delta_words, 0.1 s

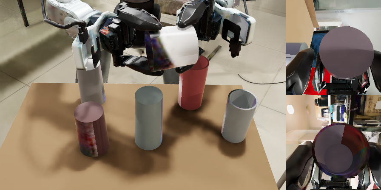R 20 258 405, 77 -2 -63, 3 100 0, 67. L 65 261 420, -48 3 -88, -5 -100 -1, 73. Camera 374, 0 66 76, 100 1 0

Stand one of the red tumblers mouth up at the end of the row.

R left 33 down 9 near 11 tipnear 3 ccw 1 tipleft 11 close 41 L right 17 up 2 away 28 tipnear 1 cw 1 tipright 4 open 2
